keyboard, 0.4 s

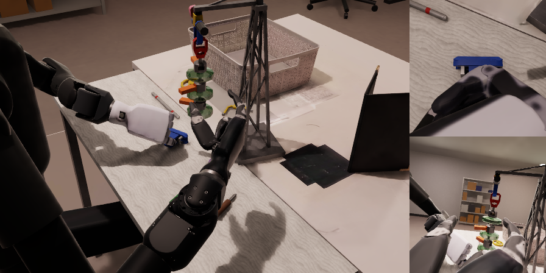R 6 431 728, -45 -35 82, 89 -14 43, 70, tips 6 78 173, 7 165 178, -12 101 122, -23 102 121, -37 101 123. L -100 661 919, 30 84 44, 84 -1 -54, 22, tips 29 110 162, 31 157 167, 30 111 106, 50 114 101, 65 118 97. Camera 683, -1 58 82, 100 1 0

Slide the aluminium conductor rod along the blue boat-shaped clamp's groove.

R> z7 L> a2 r20 x12
